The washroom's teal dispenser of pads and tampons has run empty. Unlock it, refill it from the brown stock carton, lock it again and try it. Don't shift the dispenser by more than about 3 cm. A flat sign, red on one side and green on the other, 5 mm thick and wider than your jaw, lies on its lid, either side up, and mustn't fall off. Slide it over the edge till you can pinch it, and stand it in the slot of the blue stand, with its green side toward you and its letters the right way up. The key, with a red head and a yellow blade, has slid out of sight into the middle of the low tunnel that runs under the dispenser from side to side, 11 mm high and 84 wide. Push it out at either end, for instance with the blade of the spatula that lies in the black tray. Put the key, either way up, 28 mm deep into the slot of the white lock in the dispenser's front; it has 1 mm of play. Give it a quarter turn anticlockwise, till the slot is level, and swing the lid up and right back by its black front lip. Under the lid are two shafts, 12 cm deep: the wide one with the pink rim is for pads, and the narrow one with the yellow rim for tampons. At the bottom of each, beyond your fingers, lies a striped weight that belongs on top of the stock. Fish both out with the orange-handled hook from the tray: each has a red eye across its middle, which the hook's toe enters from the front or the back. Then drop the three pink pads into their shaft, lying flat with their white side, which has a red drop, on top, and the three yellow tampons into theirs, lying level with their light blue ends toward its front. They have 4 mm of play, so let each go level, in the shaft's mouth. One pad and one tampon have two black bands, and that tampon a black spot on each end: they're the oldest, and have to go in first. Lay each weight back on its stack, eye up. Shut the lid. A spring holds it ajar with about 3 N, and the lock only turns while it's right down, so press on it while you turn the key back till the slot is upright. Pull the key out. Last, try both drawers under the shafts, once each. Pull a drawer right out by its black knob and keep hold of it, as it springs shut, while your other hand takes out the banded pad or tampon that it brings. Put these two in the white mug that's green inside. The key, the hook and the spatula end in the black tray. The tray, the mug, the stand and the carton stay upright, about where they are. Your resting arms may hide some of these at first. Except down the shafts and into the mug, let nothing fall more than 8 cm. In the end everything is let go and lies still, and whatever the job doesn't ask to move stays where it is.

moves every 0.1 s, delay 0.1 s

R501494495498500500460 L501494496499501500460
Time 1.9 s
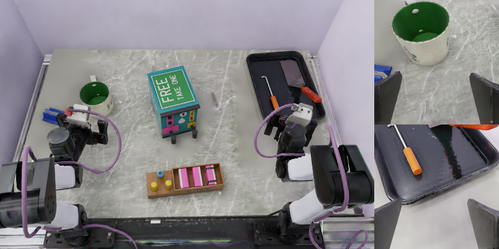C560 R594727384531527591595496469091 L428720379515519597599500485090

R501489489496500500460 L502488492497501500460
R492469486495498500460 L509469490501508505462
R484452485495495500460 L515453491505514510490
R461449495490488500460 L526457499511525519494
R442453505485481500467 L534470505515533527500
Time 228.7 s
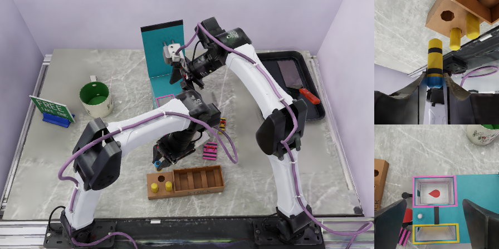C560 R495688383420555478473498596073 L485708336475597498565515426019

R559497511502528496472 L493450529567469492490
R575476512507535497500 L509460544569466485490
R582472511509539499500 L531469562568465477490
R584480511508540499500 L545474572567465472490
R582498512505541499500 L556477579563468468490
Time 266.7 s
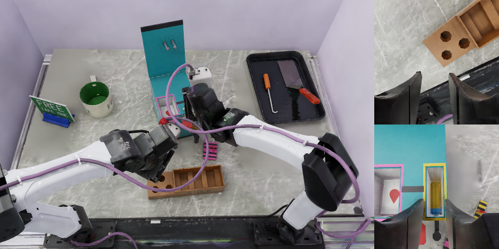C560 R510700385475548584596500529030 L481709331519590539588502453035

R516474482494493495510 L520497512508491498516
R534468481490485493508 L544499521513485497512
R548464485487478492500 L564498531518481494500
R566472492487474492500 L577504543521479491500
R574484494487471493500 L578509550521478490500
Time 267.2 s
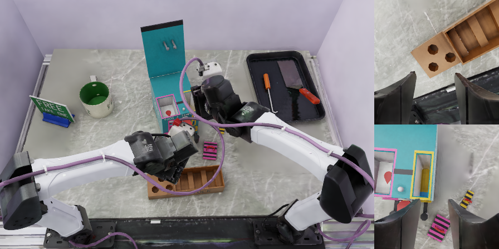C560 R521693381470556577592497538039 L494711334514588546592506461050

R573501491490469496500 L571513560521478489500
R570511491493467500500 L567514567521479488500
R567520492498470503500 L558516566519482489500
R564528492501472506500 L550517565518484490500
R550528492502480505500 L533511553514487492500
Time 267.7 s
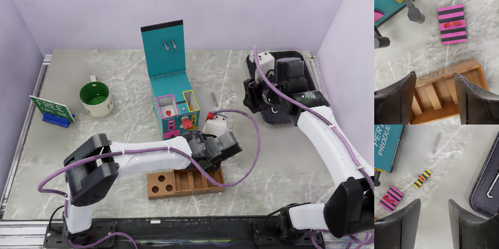C560 R557694384459564565583498555039 L520723351509578562598505480050

R537523493502486504500 L520505541511490494500
R513512496502489503500 L509496527508493496500
R499505498502490503500 L505490519507495497500
R494502499501492503500 L502490516506496497500
R494501499501494503500 L499492514506496498500
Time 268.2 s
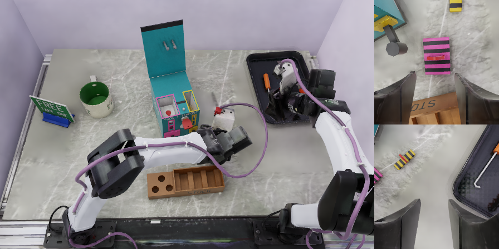C560 R571701383452563561578498562039 L528727359508574567599501487050

R494502499500495504500 L498494513505496499500
R495502499499496504500 L498494513505496499500
R496501500499497503500 L498495511504497500500
R498501501 L499496508503498499500
L500497504
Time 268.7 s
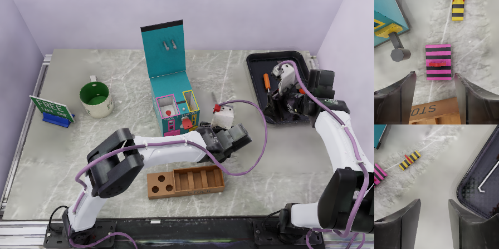C560 R569702382448562559575500566039 L527726362506571570600501490050

R501498501
R501498501
R501498501
R501498501 L499501498
R501498501 L499501498
R500498501 L499501498
R500498501 L499501498
R501498501
R501498501
R501498501
L499501498
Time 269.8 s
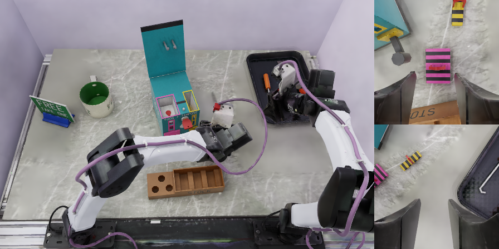C560 R569701382447561559575501566039 L528725363506570571600500491050

hold
hold
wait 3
L503502501
L505505503501501498500
L505513504
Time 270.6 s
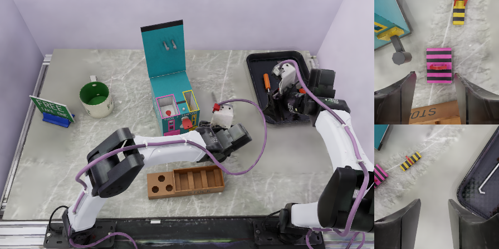C560 R569701383447561559575501566039 L527726363506570571600501491050

L506522506
L504527505
L504530506
L501531504499501502500
L500528503
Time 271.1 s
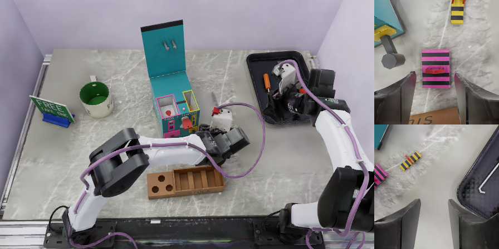C560 R569701383448562559575501566039 L528732364507569572600499491050

L500520503
L500515502
L500511503
L500510503
L499510502
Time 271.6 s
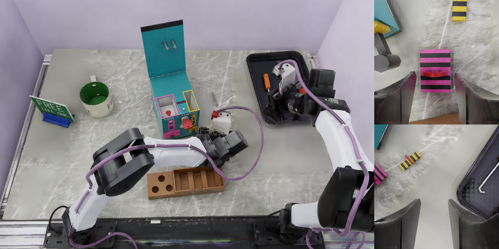C560 R569701383448562559575500566039 L528736364507569572600499491050

L499509502
L499509501
L499509501
L500506500
L500503500
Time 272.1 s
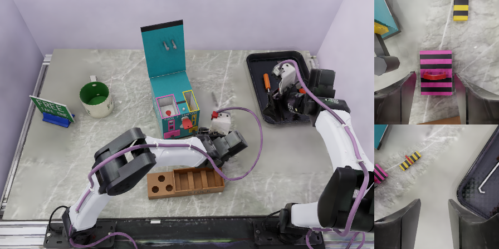C560 R569701383448562559575500566039 L528738364507570571600500490050

hold
hold
hold
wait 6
L500499500500499500460
L500499500500499500460
